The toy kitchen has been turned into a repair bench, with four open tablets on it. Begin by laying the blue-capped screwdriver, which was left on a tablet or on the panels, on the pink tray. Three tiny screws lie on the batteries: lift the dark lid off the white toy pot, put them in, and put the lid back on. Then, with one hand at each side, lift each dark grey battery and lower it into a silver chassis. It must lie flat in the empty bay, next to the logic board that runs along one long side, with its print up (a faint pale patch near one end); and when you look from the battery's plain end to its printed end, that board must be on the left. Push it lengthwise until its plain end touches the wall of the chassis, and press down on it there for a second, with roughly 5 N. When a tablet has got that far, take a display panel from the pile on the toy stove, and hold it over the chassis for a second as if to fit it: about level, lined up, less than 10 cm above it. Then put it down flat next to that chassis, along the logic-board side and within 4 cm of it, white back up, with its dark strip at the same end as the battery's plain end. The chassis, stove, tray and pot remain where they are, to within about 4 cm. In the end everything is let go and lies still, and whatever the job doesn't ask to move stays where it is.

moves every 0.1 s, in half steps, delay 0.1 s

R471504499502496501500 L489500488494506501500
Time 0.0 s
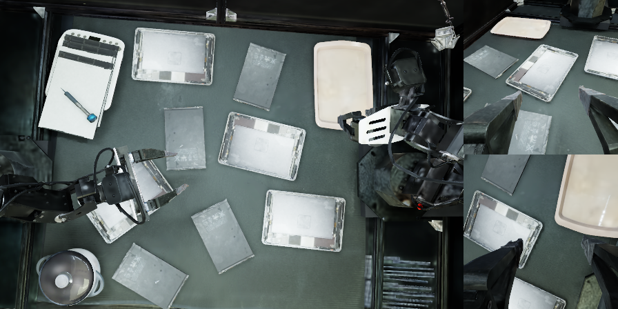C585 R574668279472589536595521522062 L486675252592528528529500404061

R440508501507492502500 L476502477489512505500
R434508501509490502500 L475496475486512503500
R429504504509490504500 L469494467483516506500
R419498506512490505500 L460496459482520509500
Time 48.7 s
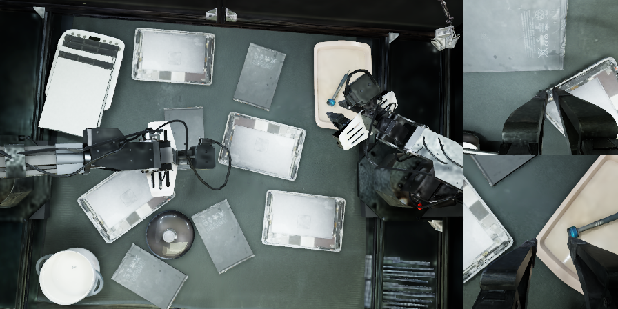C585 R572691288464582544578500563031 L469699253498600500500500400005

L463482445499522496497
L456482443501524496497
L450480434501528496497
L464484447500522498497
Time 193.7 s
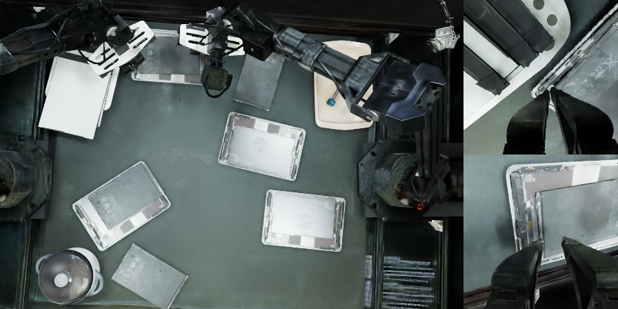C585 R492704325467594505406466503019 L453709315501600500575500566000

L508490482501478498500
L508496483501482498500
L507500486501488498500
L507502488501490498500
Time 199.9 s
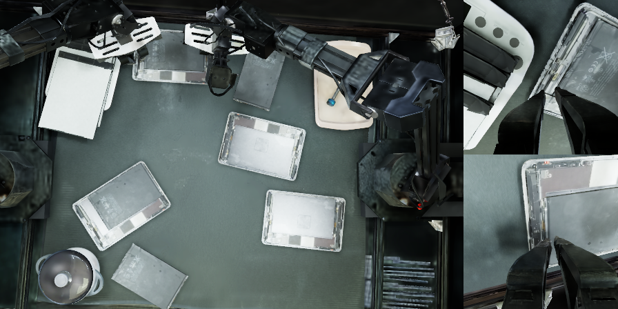C585 R496708326471596504404471504002 L455708321500600499594501533009

L505486536501544498500
L506486538501542498500
L505488536501540498491
L506488538503538497491
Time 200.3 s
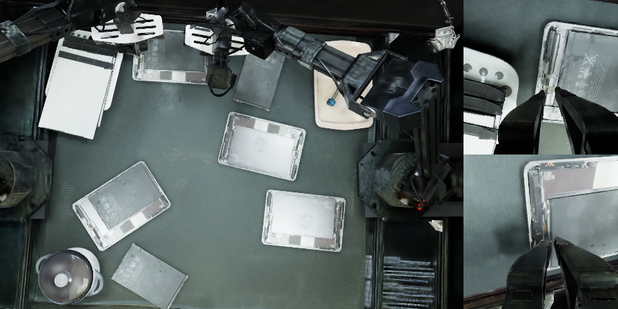C585 R496708326471596504404471504002 L455708327499600498600501505002

L507498529505524497500
L507504521507510494500
L508504514505504495500
L502502510
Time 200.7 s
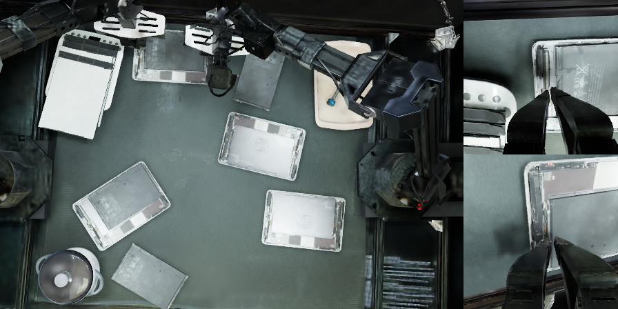C585 R496708326471596503404471504002 L456710330501600500600499494000

L497504505500500500500
L499502504
L497502503
L496506501498498500500
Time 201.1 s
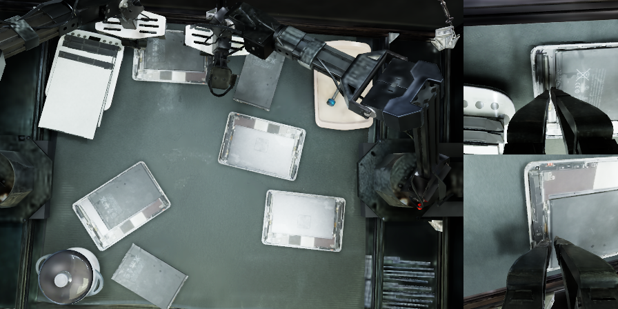C585 R497708326471596503404471504002 L456712330500600500600500494000

L498506500
L496508499
L496506499
L496506499
L496506499
L496506499
L496506501
L496506499
L496506501
L496506499
L496506501
L496506499
L496506499
L496506499
L496506499
L496506499
L496506499
L496506499
L496506499
L500504500498500500514
L504504499498500500509
L504504499500500500513
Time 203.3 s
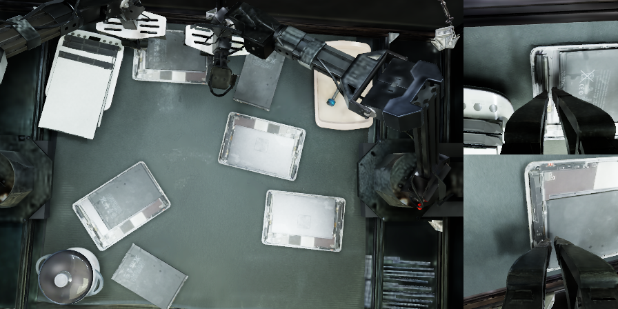C585 R497708326471596503404471504002 L457712330500600499600500494010

L504502499500500502507
L504502499500500500513
L504500501500500500509
L502502500500498500511
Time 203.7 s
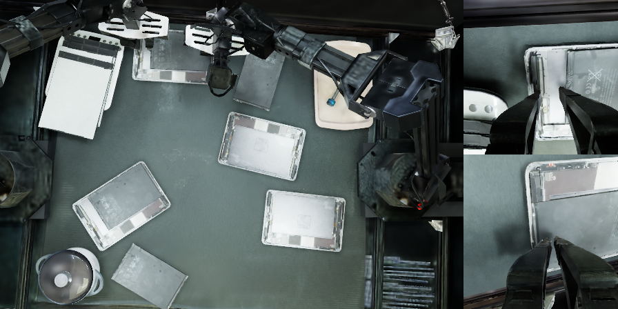C585 R497708326472596503404471504002 L457712330500600500600500494021

L504500499500498500509
R500508498498500499500 L501502498500498500506
R501512498 L501502498500500500506
R505518497497500497500 L504498499500500500494
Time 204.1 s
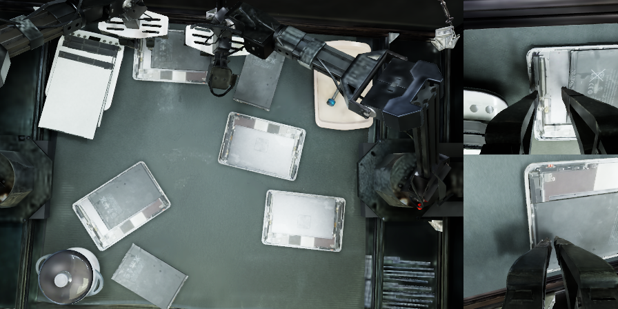C585 R497710326472596503404472505002 L457712330500600500600500494023

R507520496497502495500 L504494501501500498494
R511522495497500495500 L504482499
R513524495496500493500 L500470500
R511524495497500495500 L501454498501500496500
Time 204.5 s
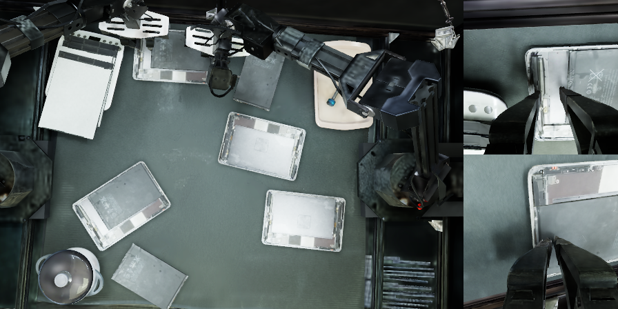C585 R497710326473596502404473505002 L457712330499600499600500494019

R511524493497500495505 L502442500502500491500
R511524495497500495505 L507436502503500489500
R509522496497500495505 L505440503503500487500
R509522496497500495505 L500448502502498485500
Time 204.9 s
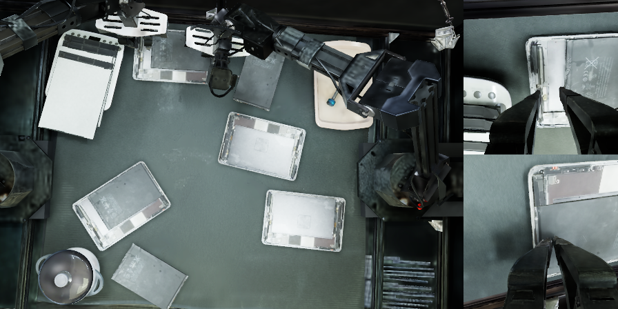C585 R497710326473596502404473505001 L458706329503600497600497494019

R511524495497500495505 L500452502504498484500
R511524495497500495505 L499458502505498486500
R511524495497500495505 L498464500503500489500
R511524495497500495505 L500466500503500489500
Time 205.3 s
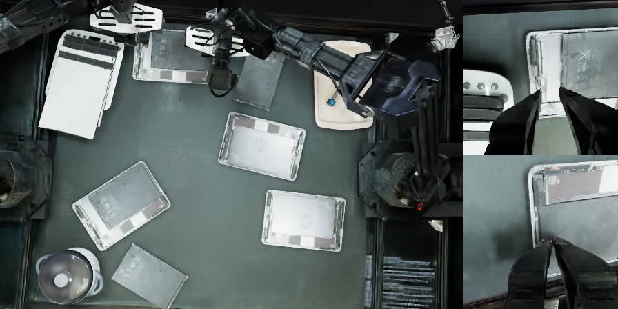C585 R497710326473596502404473505001 L458703328508600497599491494019

R511524495497500495505 L500464502503500489500
R511524495497500495505 L499462502503498489500
R511524495497500495505 L500466502504500491500
R511524495497500495505 L499472504504500493500
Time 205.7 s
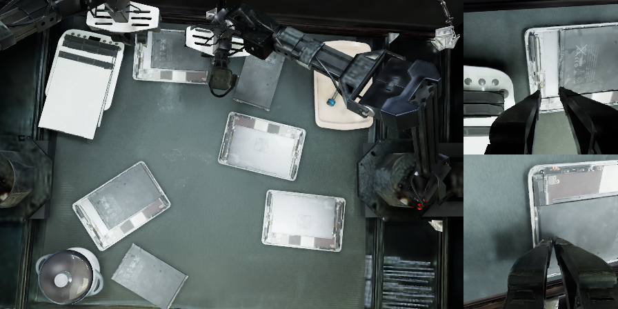C585 R497710326473596502404473505001 L458701328512599497599488494019

R511524495497500495505 L499476502503500495500
R511524495497500495505 L501476504503498495500
R511524495497500495505 L501476504505498495500
R511524495497500495505 L499476504505500495500
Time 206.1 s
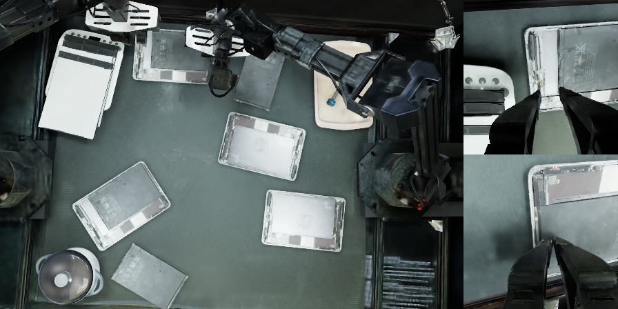C585 R497710326473596502404473505001 L458700328513599497599487494019

R511524495497500495505 L499482504
R511524495497500495505 L500492502
R511524495497500495505 L500496502
R511524495497500495505 L502496500
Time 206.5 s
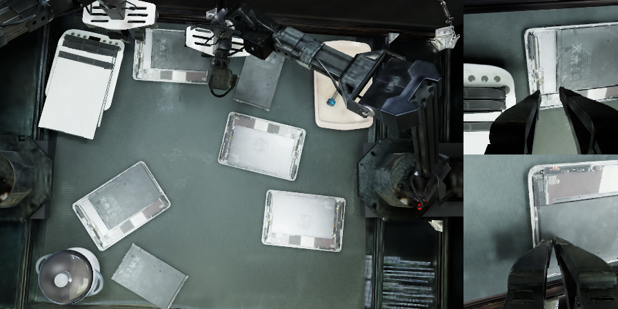C585 R497710326473596502404473505001 L457698328514599499599486494019

R511524495497500495505
R511524495497500495505
R511524495497500495505
R511524495497500495505
R511524495497500495505
R511524495497500495505
R504500499500500498505 L498500469498502499500
R495476503503500503505 L495500439495506497500
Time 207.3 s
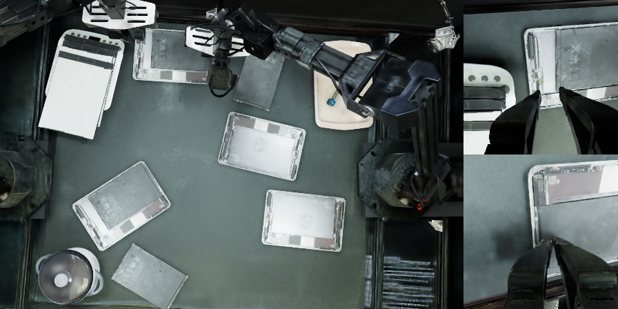C585 R497710326473596502404473505001 L457698327514599498599486494019

R495478503503500503505 L497500449498506499500
R493456506506500507505 L501502440497508497500
R488432509509500510500 L498504428497508497500
R488432509509500510500 L499504434497508497500
